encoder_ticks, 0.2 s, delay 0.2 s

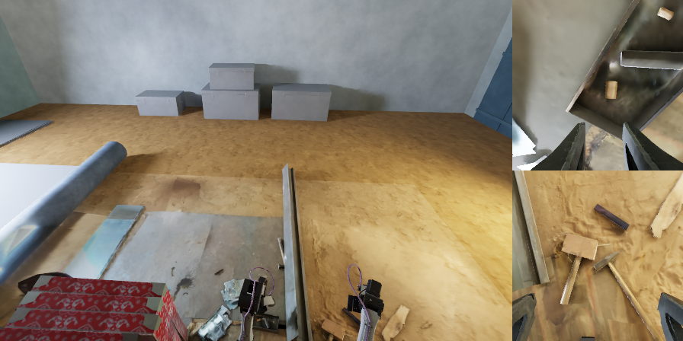R joints -12 75 92 -80 -5 -10, 277 -270 431, 46 0 -89, 0 -100 0, 90. L joints 3 107 48 -29 0 53, 288 244 98, 5 1 -100, -77 -64 -4, 26. Camera -512 7 1625, 81 26 -53, 30 -95 0
1914,2906,3092,1140,1990,1931,90,2079,3262,2600,1719,2045,2651,26

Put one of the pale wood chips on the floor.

1914,2906,3092,1140,1990,1931,90,2079,3265,2598,1707,2043,2653,26
